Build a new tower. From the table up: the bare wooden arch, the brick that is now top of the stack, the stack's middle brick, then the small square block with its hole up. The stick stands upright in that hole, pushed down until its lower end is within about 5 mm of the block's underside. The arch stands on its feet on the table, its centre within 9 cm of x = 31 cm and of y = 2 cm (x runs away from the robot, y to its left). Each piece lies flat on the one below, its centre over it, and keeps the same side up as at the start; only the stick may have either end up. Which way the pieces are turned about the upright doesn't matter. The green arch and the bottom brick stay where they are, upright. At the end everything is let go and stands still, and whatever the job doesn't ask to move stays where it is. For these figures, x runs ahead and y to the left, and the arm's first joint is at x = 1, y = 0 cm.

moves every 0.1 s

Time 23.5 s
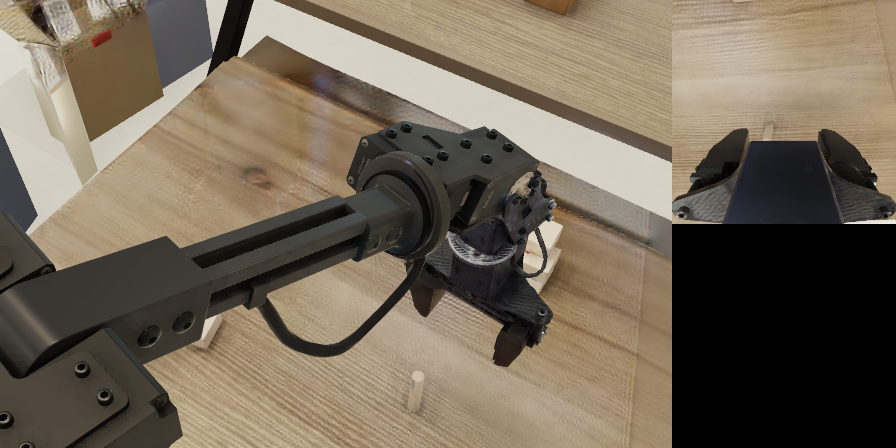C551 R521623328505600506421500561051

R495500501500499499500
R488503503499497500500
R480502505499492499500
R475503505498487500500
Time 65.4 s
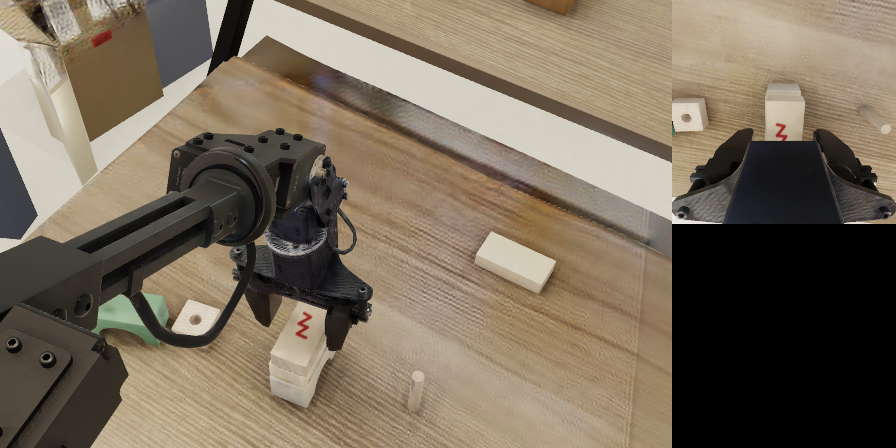C551 R493631334502600499406502534044

R489479506501478500508
R485485508501475500508
R479499508500470501500
R476511507498467501500
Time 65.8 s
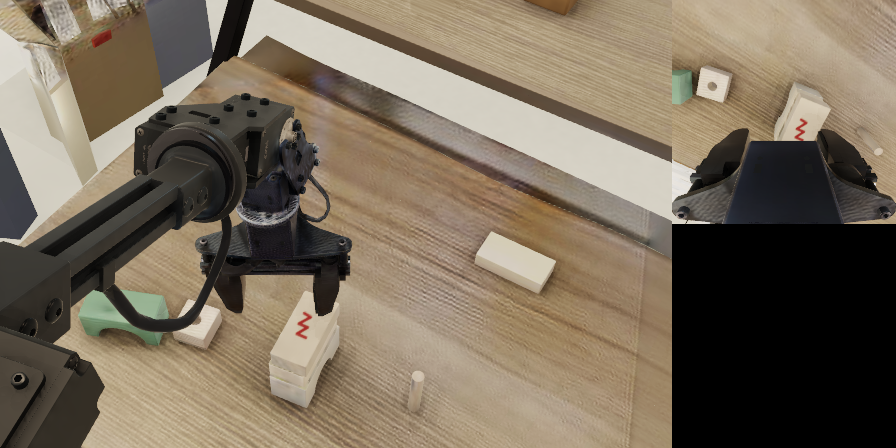C551 R488627336502600500400502496050

R475512507499466502500
R474510508500466503500
R476510507499466502500
R476511507499466502500
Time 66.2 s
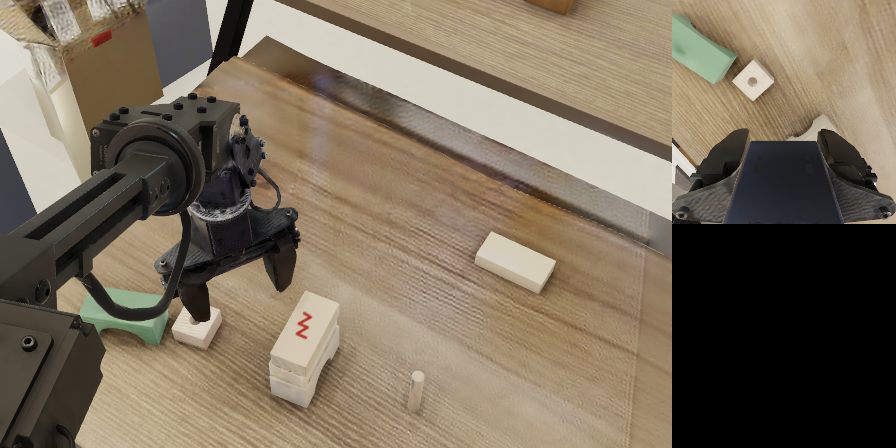C551 R480630339502600500414501449050

R477513507500466502500
R477515506500465502500
R478518505499467502500
R479521504499469502500
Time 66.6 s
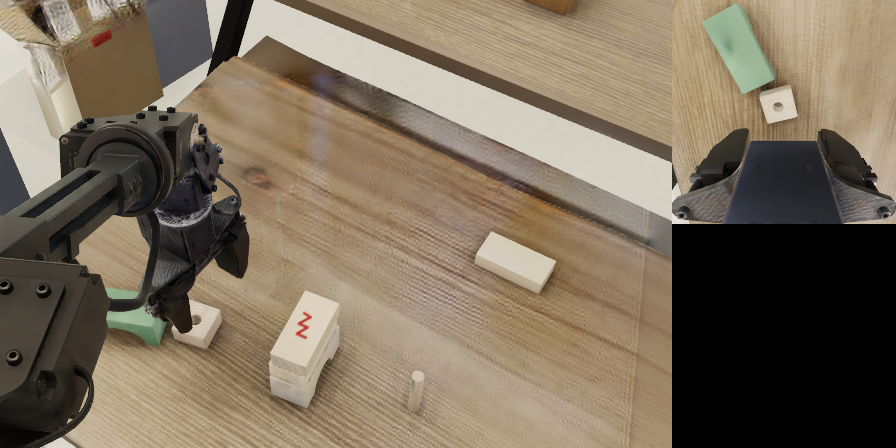C551 R473635342501600501448501415050

R484520502499477502500
R489519499498485501500
R494514499499492501500
R496510498499497501500
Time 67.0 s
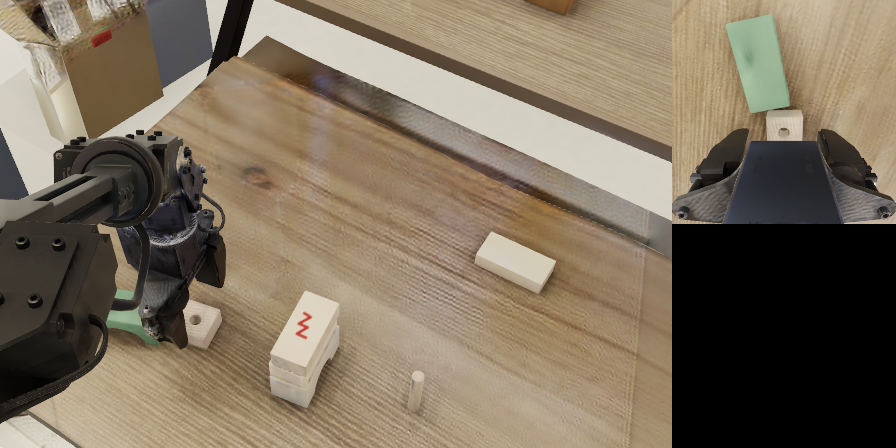C551 R471641342501600500465500406050

R499503500500499500500
R502498502501500500500
R501499501
hold
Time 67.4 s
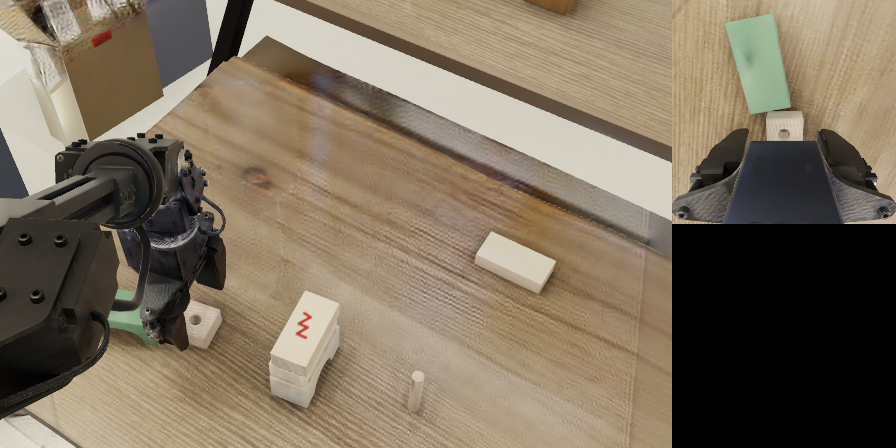C551 R471641342501600500465500406050

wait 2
R501507498499499499500
R503514497
R502516496
R501515496
